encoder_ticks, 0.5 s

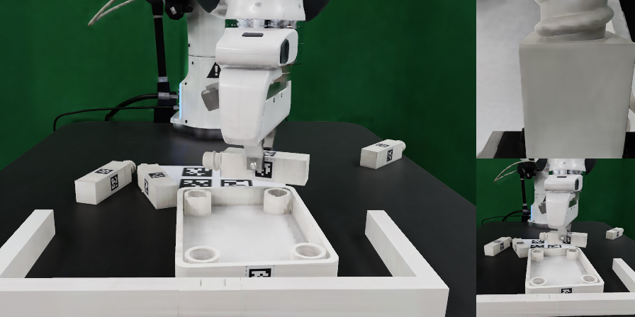R joints -14 20 14 -142 -17 162 -8, 471 25 83, 2 0 -100, -93 37 -2, 30. Camera 1019 -65 239, -95 11 -28, 11 99 2
1894,2278,2204,432,1852,3897,1953,30

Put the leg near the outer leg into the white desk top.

1856,2364,2233,575,1829,3818,1786,15
